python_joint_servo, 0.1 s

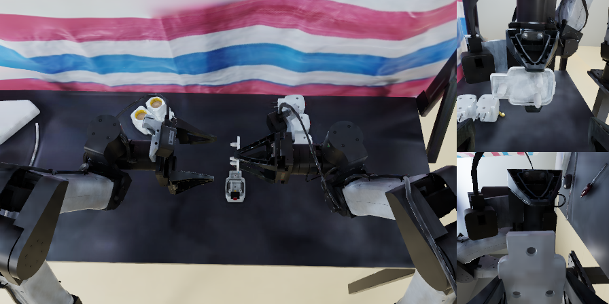R joints 24 108 39 68 -66 90, 293 -12 167, 0 100 0, -1 0 -100, 41. L joints -16 107 38 67 75 -1, 297 52 163, -3 -100 -1, -100 3 6, 81. Camera 1 -8 877, 39 3 -92, 2 -100 -2
right.servo_j([0.418, 1.885, 0.686, 1.191, -1.152, 1.578])
right.gripper.move(0.041)
left.servo_j([-0.287, 1.870, 0.663, 1.167, 1.311, -0.019])
left.gripper.move(0.081)

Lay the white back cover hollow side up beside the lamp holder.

right.gripper.move(0.037)
left.servo_j([-0.289, 1.879, 0.673, 1.195, 1.284, -0.019])
